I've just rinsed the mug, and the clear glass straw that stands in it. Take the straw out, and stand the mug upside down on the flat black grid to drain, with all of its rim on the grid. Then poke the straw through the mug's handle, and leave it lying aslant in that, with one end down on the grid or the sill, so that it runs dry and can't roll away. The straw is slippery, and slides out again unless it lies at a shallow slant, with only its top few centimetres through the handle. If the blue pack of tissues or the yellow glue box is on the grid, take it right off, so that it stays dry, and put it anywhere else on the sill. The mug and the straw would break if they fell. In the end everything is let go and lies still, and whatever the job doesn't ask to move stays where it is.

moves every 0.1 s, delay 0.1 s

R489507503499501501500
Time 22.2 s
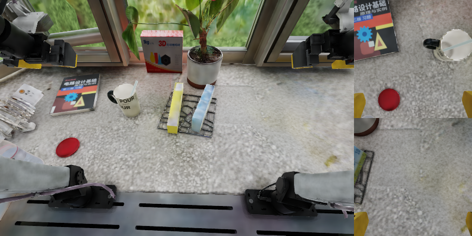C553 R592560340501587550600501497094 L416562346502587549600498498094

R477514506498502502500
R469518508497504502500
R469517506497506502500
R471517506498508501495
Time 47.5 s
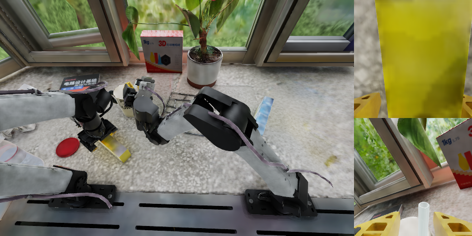C553 R458599370468486594580549534030 L426633324483598508560504580063

R501501501 L503472515506500498500
R501501501499501500494 L501477516506500498500
R501501501499501500494 L498479514505501499500
L497479514505501499500
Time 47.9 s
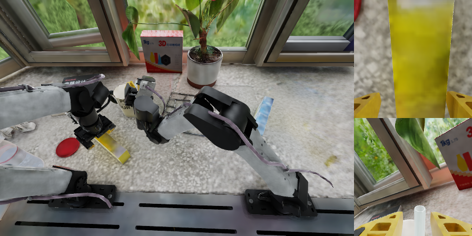C553 R458599371468486594580549534024 L426628324483598508560504580063

L497479515506501499500
L497480514505501499500
L497480514505502499500
L497481514505502499500
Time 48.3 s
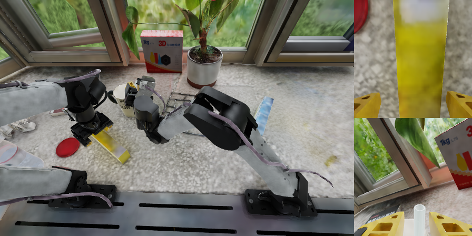C553 R458599371468487594581548534023 L425625325483598508559504581063

L498482513505502499500
R501499500500501500494 L499484511505502498500
R500499500500500500494 L500486511505501498500
L501487510505501498500
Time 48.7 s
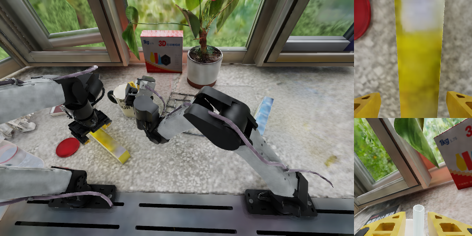C553 R458599371469487594581549533018 L424623326483598509559504580063

L502488510505501498500
L502488510504501498500
L502488510504501498500
R500499499500500500494 L502490508504501499500
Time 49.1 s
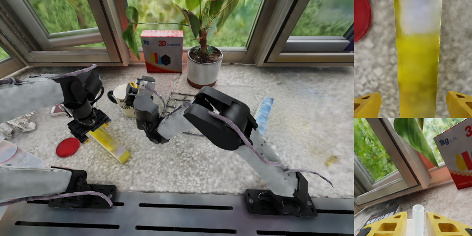C553 R458599371469487594581549533017 L424622327483598510559502580063

R500499500500500500494 L502495504
R500499499500500500492 L501498501
R500499500500500500493
R500499500500500500495
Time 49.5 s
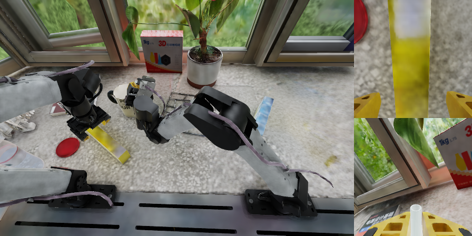C553 R458599371469487594581549533009 L424620329484598512560500580063

R500499500500500500495
R500499500501500500495
R500499500501500500504
hold
hold
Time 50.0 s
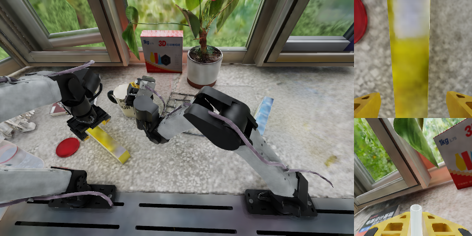C553 R458599371469487594581549533008 L424620329484598513560500580063

hold
R501492500 L501493512501494498500
R502486500500499501500 L501487525501487497500
R505472500 L502483534501482496495
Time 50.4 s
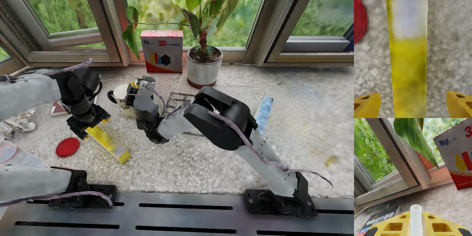C553 R458599371469487594581549533009 L424618331484598513559498581063

R508458500 L501486534500479495495
R511446499 L501486533500479494495
R513440498502499504500 L501486534499480493500
R515442499502499503500 L501486534498482491500
